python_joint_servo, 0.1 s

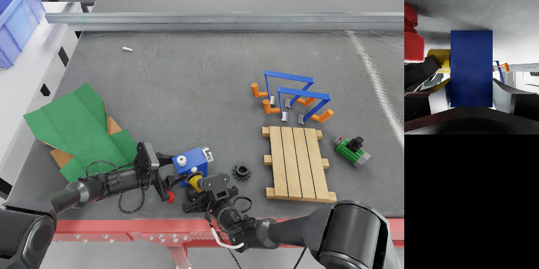R joints 53 102 -34 38 -40 -2, 310 -28 35, 78 41 -48, -32 91 25, 42. L joints -14 111 -51 72 -55 -34, 355 25 74, 31 -90 -32, 95 32 0, 54. Camera 0 -9 746, 57 -5 -82, -10 -99 -1
right.servo_j([0.918, 1.782, -0.587, 0.657, -0.706, -0.043])
right.gripper.move(0.042)
left.servo_j([-0.248, 1.930, -0.884, 1.256, -0.959, -0.602])
left.gripper.move(0.054)

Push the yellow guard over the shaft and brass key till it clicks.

right.servo_j([0.920, 1.772, -0.568, 0.647, -0.700, -0.030])
right.gripper.move(0.000)
left.servo_j([-0.244, 1.930, -0.874, 1.237, -0.963, -0.588])
left.gripper.move(0.013)
